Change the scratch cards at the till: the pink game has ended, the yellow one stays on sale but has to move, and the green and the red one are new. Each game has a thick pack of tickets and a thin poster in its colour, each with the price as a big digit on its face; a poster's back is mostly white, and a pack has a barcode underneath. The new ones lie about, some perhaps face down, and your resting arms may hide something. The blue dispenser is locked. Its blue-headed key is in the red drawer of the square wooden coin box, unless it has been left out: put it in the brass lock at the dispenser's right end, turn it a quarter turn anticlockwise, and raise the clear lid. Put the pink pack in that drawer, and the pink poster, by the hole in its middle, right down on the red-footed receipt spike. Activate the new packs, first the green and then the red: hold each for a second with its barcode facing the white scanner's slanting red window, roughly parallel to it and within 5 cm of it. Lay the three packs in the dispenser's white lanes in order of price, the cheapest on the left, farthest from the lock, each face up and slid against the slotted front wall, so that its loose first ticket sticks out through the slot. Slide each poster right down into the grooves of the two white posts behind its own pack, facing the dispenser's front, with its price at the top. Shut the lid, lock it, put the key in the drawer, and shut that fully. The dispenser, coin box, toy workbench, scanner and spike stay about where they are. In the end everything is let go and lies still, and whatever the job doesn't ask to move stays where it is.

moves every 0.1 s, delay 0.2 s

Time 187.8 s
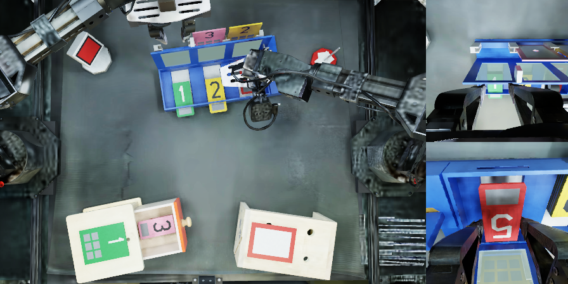C587 R530703307497598518401500485044 L487667313501599488401499486029

R499505499
R499506498
R500506499
R500505499
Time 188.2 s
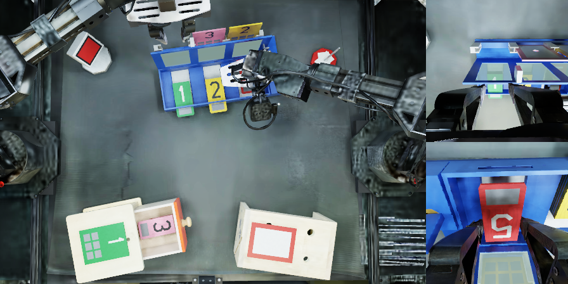C587 R529704307497598518401500485044 L487667313501599488401499486029

R501506498
R500506498
R500500500
R500500500
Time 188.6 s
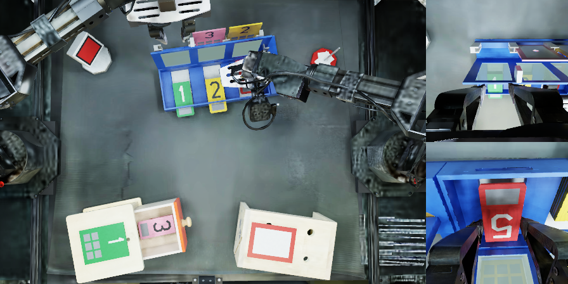C587 R529705307497598519401500485044 L487667313501599488401499486029

R500500500
hold
R500500499
R500500498
R500499496
R500499493
R501499494
R501499492
R501498491
R501498489
R501498488
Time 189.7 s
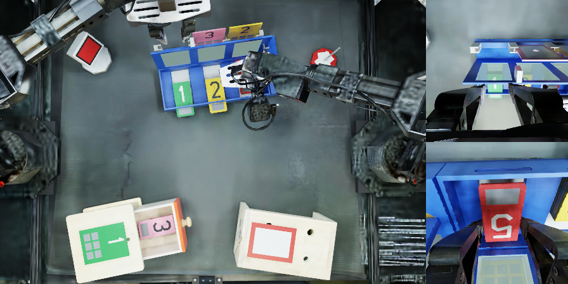C587 R529705306497598519401500486044 L487667313501599488401499486029

R501498488
R501498488
R501498491
R501499491
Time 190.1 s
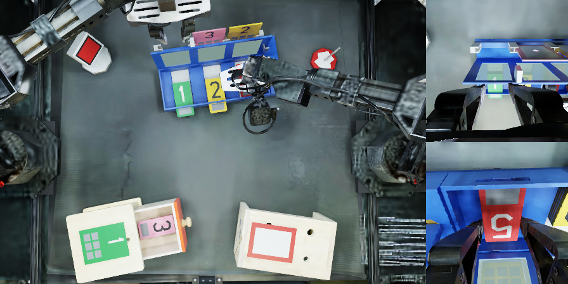C587 R530705304497598519401500486044 L487667313501599488401499486029

R500498490
R501498489
R501498490
R501498491
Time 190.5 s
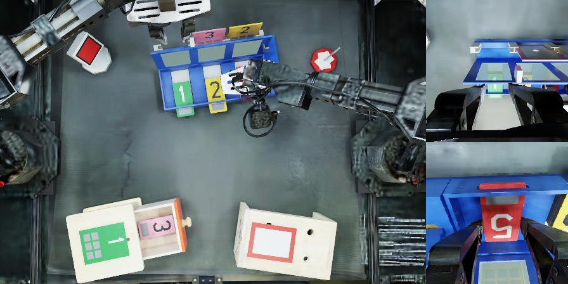C587 R530705302497598519401500486044 L487667313501599488401499486029

R501498490
R500498489
R500498491
R501498490
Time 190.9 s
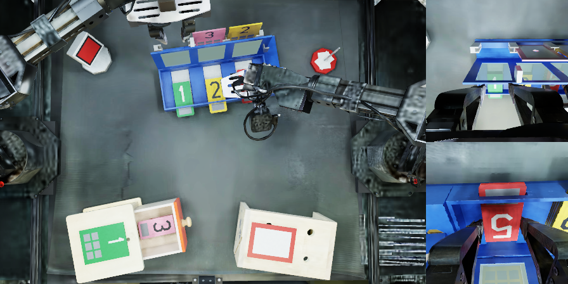C587 R530705300497598519401500486044 L487667313501599488401499486029

R500498489
R501498489
R501498491
R500498491
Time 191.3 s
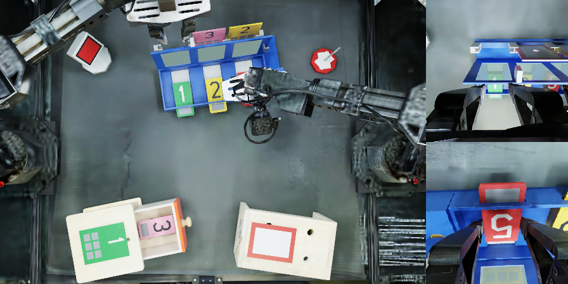C587 R531705298497598519401500486044 L487667313501599488401499486029

R501498493
R500498495
R500498495
R500497495
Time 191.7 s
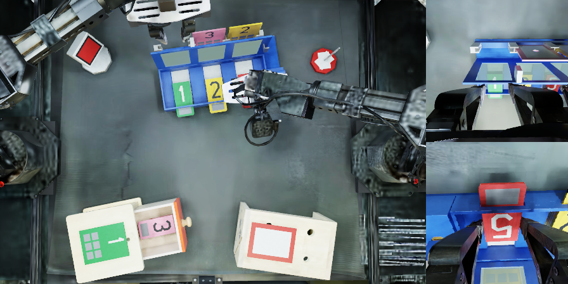C587 R531705298497598519401500486044 L487667313501599488401499486029

R500497495
R500498495
R500500500
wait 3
R500499500500500500514 L505499500
R500499499500500500510 L510498501
R500493499500500500506 L519499501
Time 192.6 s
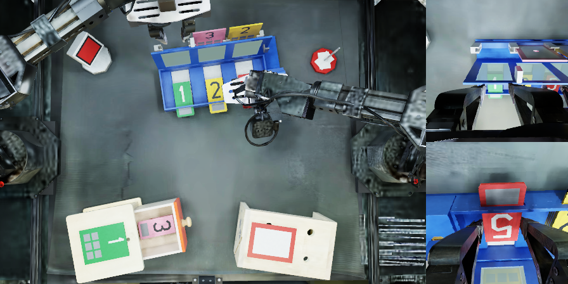C587 R531705297498598518401500486051 L488666314502599489401501486029

R499487499 L526503501
R500473499 L523510499
R500461499 L518516497
R498465501 L512516498
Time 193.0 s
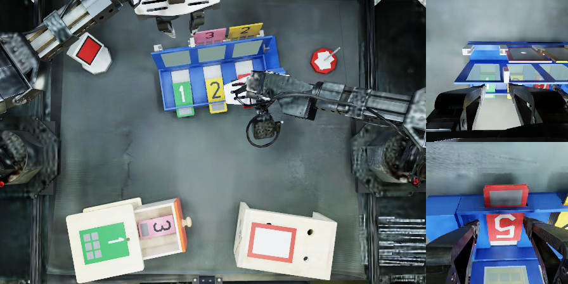C587 R532702296499598518401501486054 L493664315502599490401501486029

R503465503499500501500 L507515497
R507462505498500501500 L504515496
R510458507498500502500 L503516497
R515458512497501502500 L502515495
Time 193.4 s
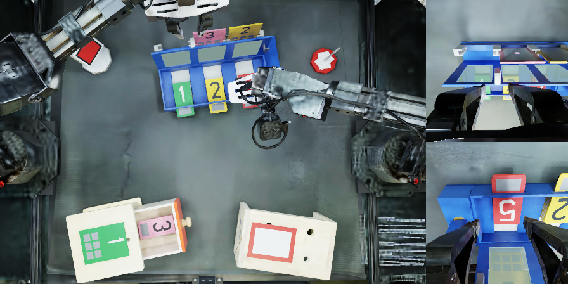C587 R535691295500599516401502485054 L496667316503599490401502486029

R520460513496501501500 L501512495
R523462514495501501500 L501510495
R515472511497501501500 L501510495
R516478511497501501500 L501510495
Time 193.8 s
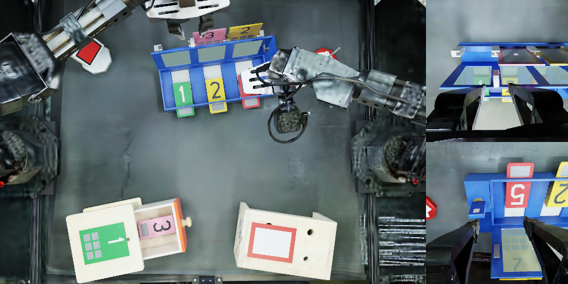C587 R543678298500600510401502486054 L496668316503599490401502486029

R517482510497501501500 L501510495
R518483512497501501500 L501508496
R516486512497501501500 L501505497
R513488509 L500503499
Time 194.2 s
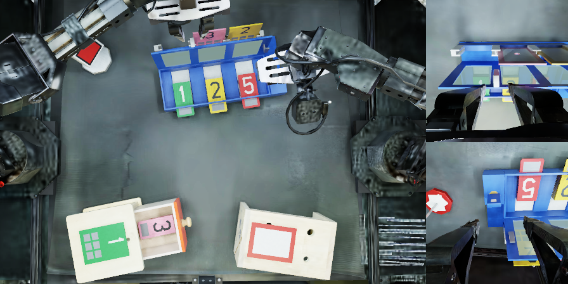C587 R549673300500600505401501486054 L496670315502599489401500486029

R509491508499501501500 L500502500
R507493507499501501486
R507496506498501500486
R507497507499501500492
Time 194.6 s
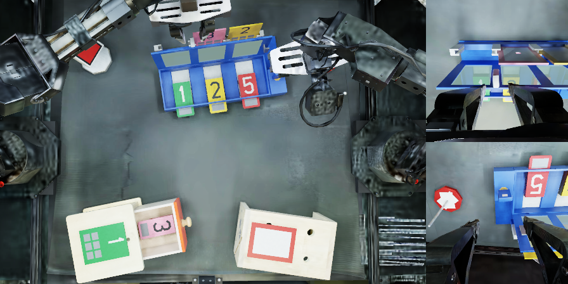C587 R553670301500600502401500486044 L496671315501599489401500486029

R506497506
R506497506499500500500
R507498506
R507499506
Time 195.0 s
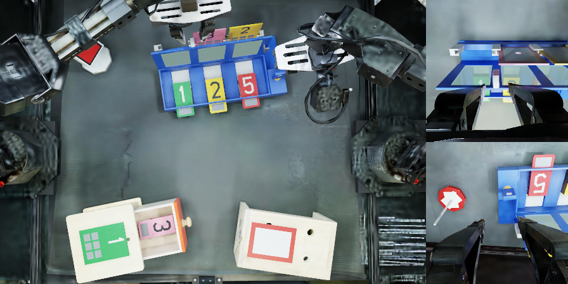C587 R555670302500600501401500486040 L496671315501599489401500486029

R504499505
R502500504
R502500504
R502500504
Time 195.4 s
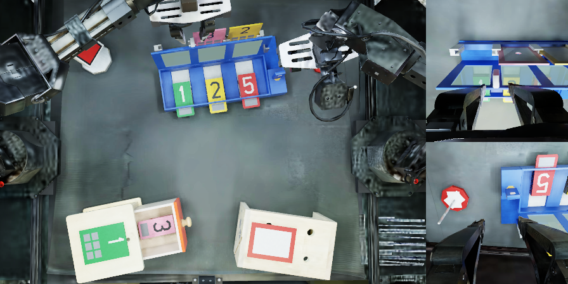C587 R556669302500600501401500486040 L496671315501599489401500486029

R501500503
hold
hold
hold
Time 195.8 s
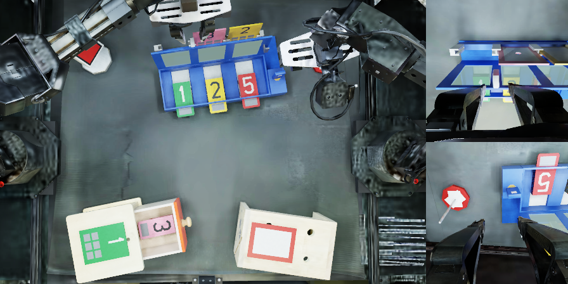C587 R556669303500600501401500487040 L496671315501599489401500486029

L499494498502499500478
L498486496505499500478
L496473491510500501489
L494461486514501501500
L491463481518501502500
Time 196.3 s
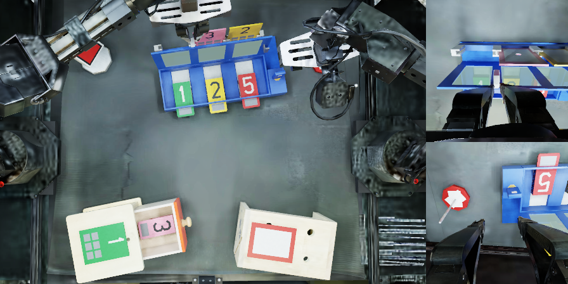C587 R556670303500600500401500487040 L496666314500600496401499485005

L489472480520500503500
L488491481522500503500
L488508482522500503500
L489524485519501502500
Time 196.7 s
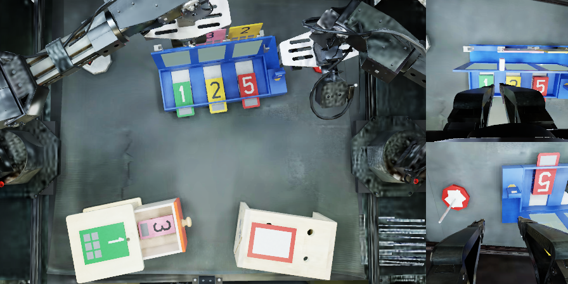C587 R556669303500600501401500487040 L493660307496598519401499484005

L490533487517501502500
L491530492513501502500
L492532494511501502500
L492534495511501502500
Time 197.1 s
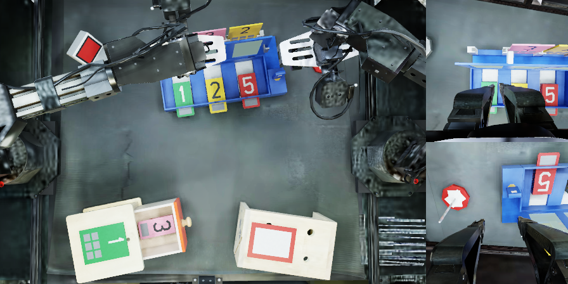C587 R556669303500600501401500487040 L492669302494593535401500484005

L492536494511501502500
L493539493509502502500
L493538495508502502500
L493537497507502503500
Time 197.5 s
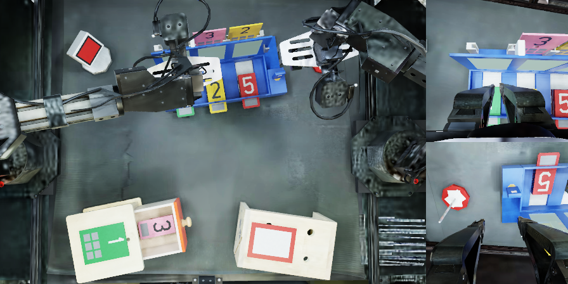C587 R556669303500600501401500487040 L490682299494588547401502484005

L494529498505501503500
L494525500504501503500
L494523502503501503500
L494521503502501503500
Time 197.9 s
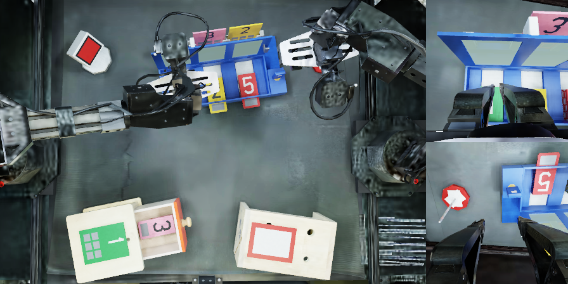C587 R556669303500600501401500487040 L490691299494585552401502484005

L494519503502501503500
L494516502502501503500
L493515502501501503500
L494512501501501503500
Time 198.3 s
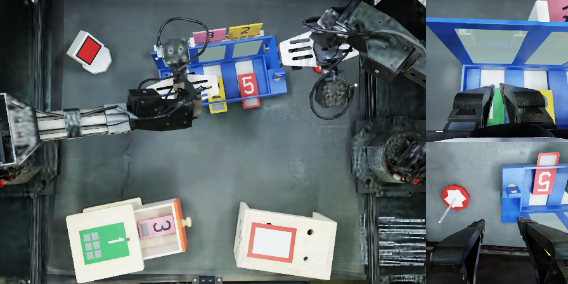C587 R556669303500600501401500487040 L489695300493584553401502484005

L494511502
L494512504
L493513504
L493510503
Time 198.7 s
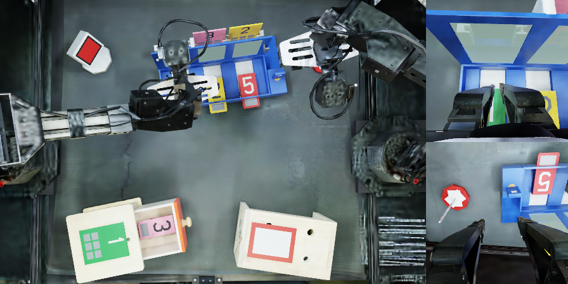C587 R556669303500600501401500487040 L490697300493584554401502485005

L493508503
L493506503
L493506503
L493506503
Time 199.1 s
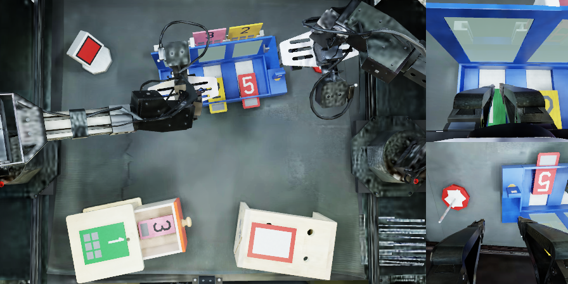C587 R556669303500600501401500487040 L489698300493584554401501486005

L493506503
L494504503
L496503502
L498502501
hold
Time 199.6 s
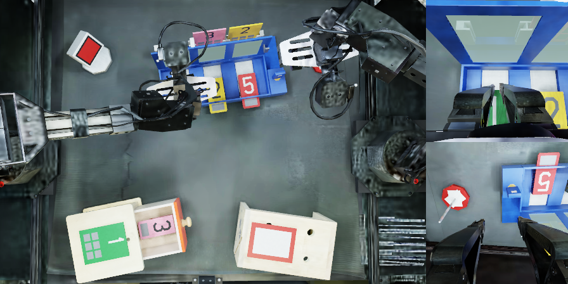C587 R556669303500600501401500487040 L488699301492584554401500485005

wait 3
L500500501
L500501502
L499505504
L499508506
L498510507
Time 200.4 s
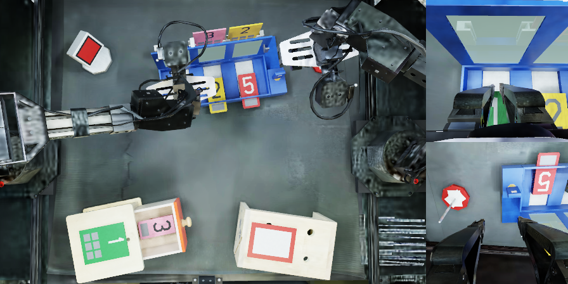C587 R556669303500600501401500487040 L488700301492584554401500486005

L498510508
L499507505
L500505502
L500504500
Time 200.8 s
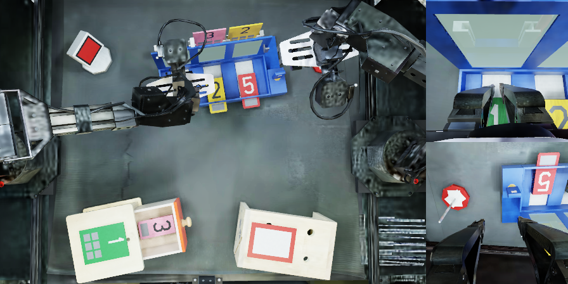C587 R556669303500600501401500487040 L487703304492584554401500486005

L500503497
L501502494
L501501492
L502501490
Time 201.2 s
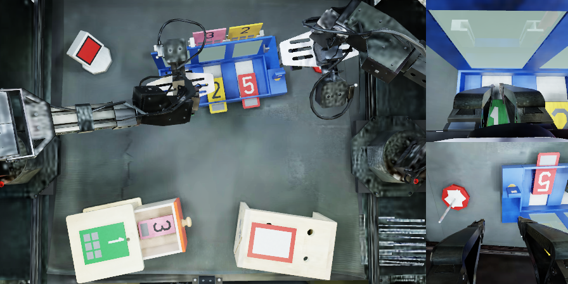C587 R556669303500600501401500487040 L487704304492584554401500485005

L502501490
L502501490
L502501492
L502501492
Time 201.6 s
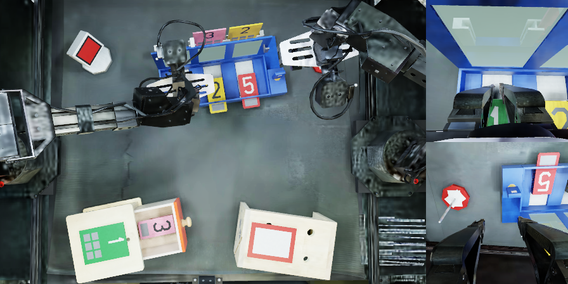C587 R556669303500600501401500487040 L487704303491584554401500484005

L502501492
L502501493
L502501494
L502501495
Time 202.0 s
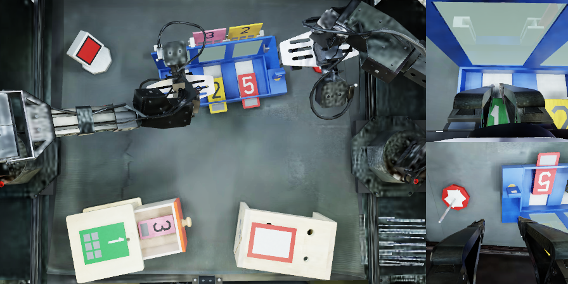C587 R556669303500600501401500487040 L487704302491583554401500485005

L501501495
L501501495
L502501496
L502501496
L501500497
L501499499
L501494499498501501500
L501489498
L502478493
L505467490
L508452492497500497524
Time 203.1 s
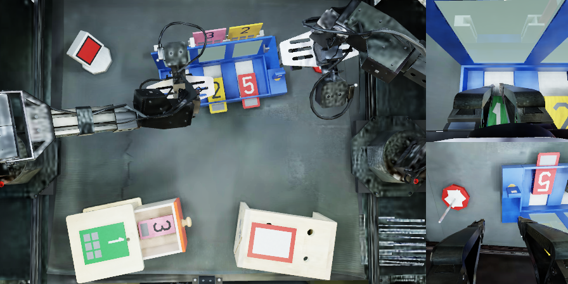C587 R556669303500600501401500487040 L486703301489584553401496485005

L510441498495500496524
L508432509492499495514
L506427517490498495500
L506425522488497495500
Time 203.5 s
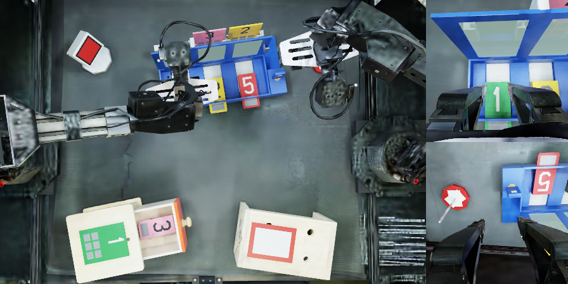C587 R556669303500600501401500487040 L489685296491589545401496488028

L506425524486496495500
L507432524484497494500
L507440526482497494500
L508461527480497495500
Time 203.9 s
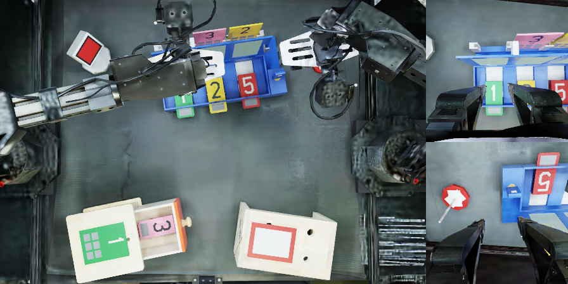C587 R556669303500600501401500487040 L491664301493595531401497488028

L508476528479497495500
L507499527480498495500
L505513526482498495500
L504514520487499496500
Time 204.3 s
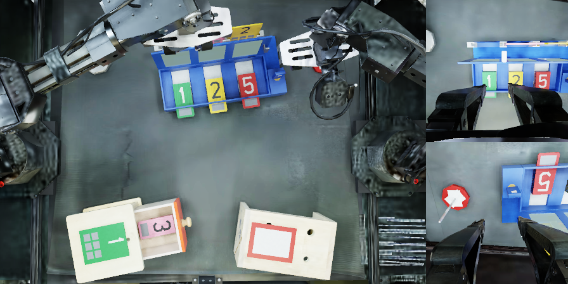C587 R556669303500600501401500487040 L495658308497600503401497487028

L502512516492498497500
L501511513495499497500
L501510512496499497500
L500509512497499497500
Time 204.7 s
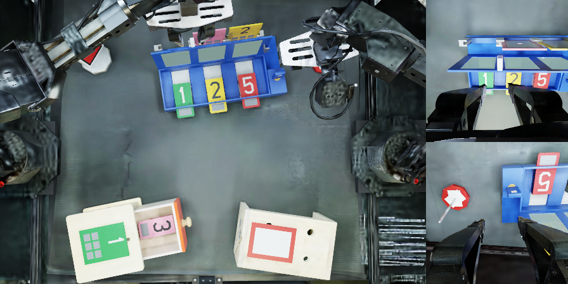C587 R556669303500600501401500487040 L496664310498600492401497487028

L498508512498498498500
L497507511
L497503510
L497502510
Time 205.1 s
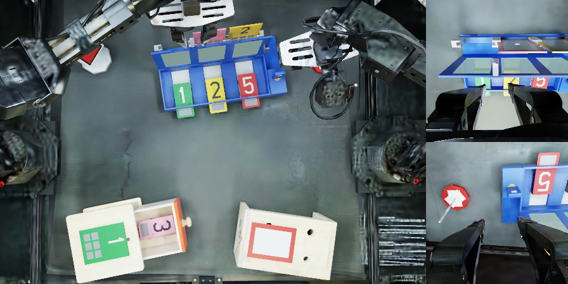C587 R556669303500600501401500487040 L497668311500599488401498487028

L497503510500499498500
L497504510
L496502510
L496499510
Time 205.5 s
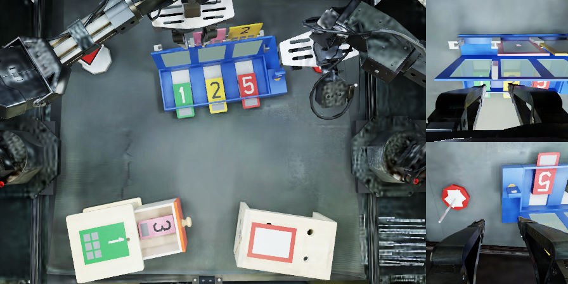C587 R556669303500600501401500487040 L497671311500599488401498487028

L496497510
L496495510
L496495510
L496494510
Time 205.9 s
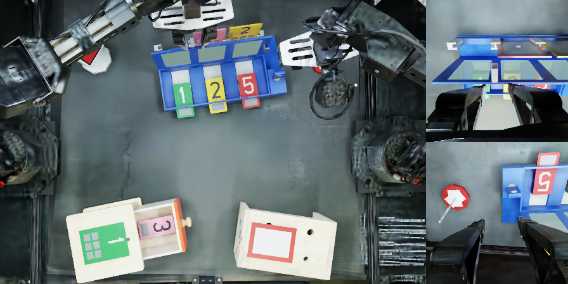C587 R556669303500600501401500487040 L497672311500599487401498487028

L496494510
L497495508
L499494504
L500494502
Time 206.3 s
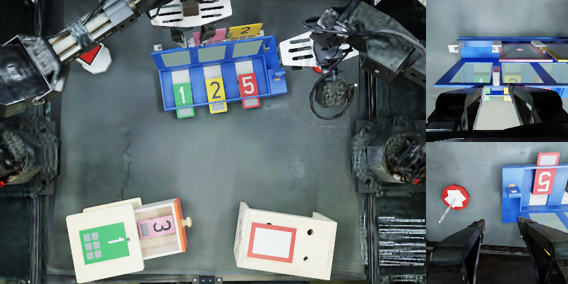C587 R556669303500600501401500487040 L496672314500599487401498486028

L501494500
L500496500
L501496500
L501497500
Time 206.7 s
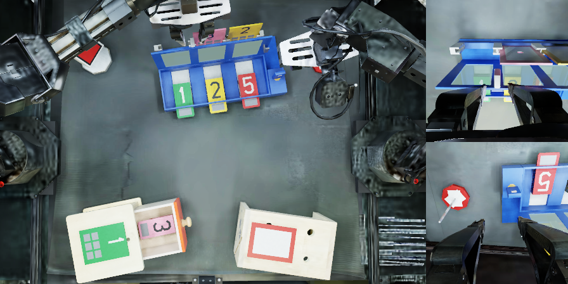C587 R556669303500600501401500487040 L496671314501599488401499486028

hold
hold
L500502500498500500500
L501507500497500500500
L500511501496500500500
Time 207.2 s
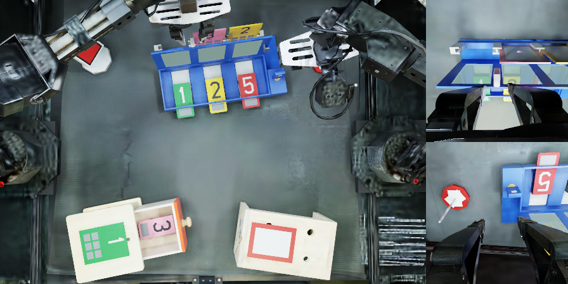C587 R556669303500600501401500487040 L496671314502599487401500486028

L499515502495500500500
L499519501495500501500
L499521501494500502500
L499520500495500502500
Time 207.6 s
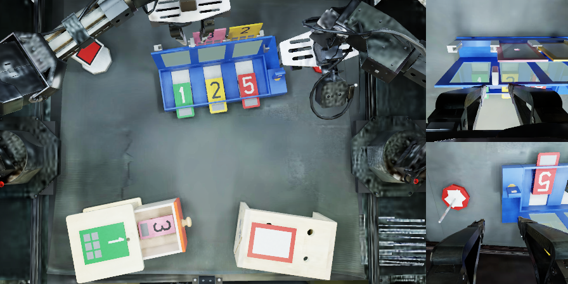C587 R556669303500600501401500487040 L497671314504599484401502486028

L498519500495500502500
L498519500495500502500
L498519500495500502500
L498517500496500503500
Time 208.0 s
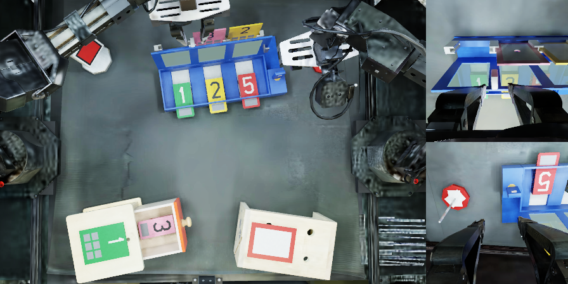C587 R556669303500600501401500487040 L497673314505598481401502487028

L497516499498500503500
L498513499498499502495
L498512499498500502495
L498510499498500502494
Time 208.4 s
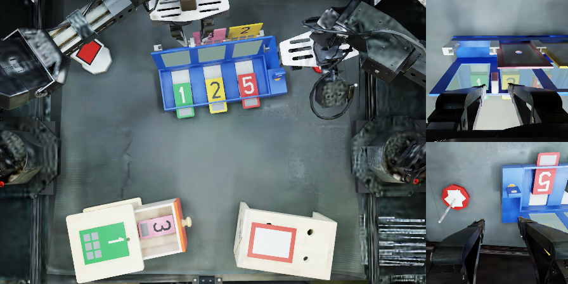C587 R556669303500600501401500487040 L497675314505598479401502486025

L498509499498500502494
L498509500499499502494
L498508500499500502494
L499505500499500501494
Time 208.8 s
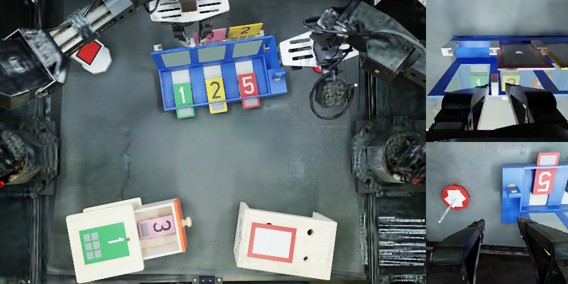C587 R556669303500600501401500487040 L497676314504598478401501486018

L499503500500500501495
L500500500500500500495
L500500499500500500495
L501500500500500500495
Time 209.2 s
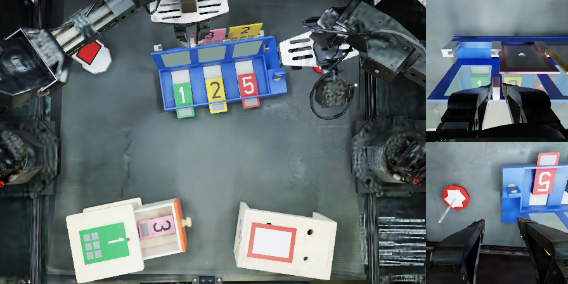C587 R556669303500600501401500487040 L496677314503597478401500486010

L501500499500500500495
L501500500500500500495
L501500500500500500507
hold
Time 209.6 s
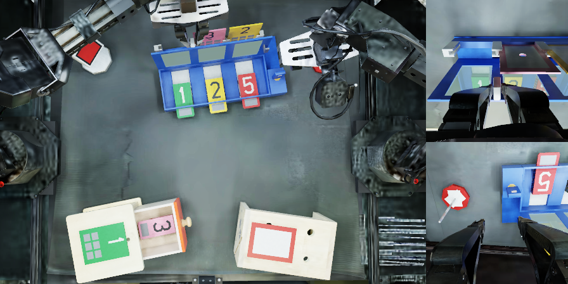C587 R556669303500600501401500487040 L496677314503597478401500486010

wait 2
L501499498502500500500
L501498496505500500500
L502497492510500500500
L503496487515501501500
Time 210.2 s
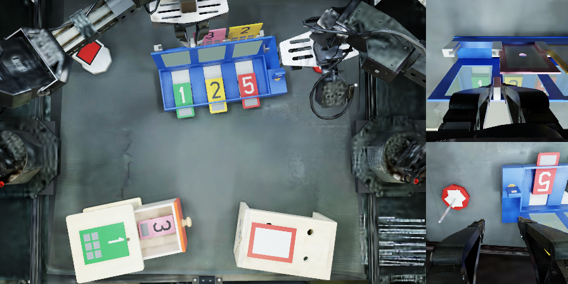C587 R556669303500600501401500487040 L496677314503598480401500486010

L503497484519501501500
L503497482521501502500
L503499482521500502500
L503499482521501502500
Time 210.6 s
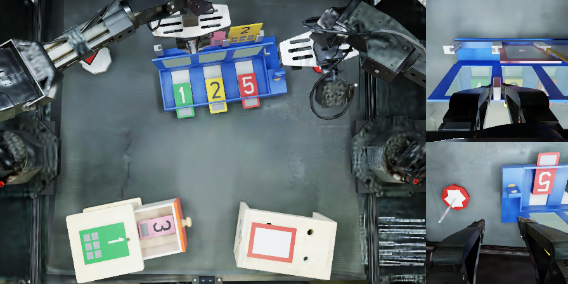C587 R556669303500600501401500487040 L497677310500600498401500486010

L503501482521501502500
L504501482522501501500
L503504482521501502500
L503505483521501502500
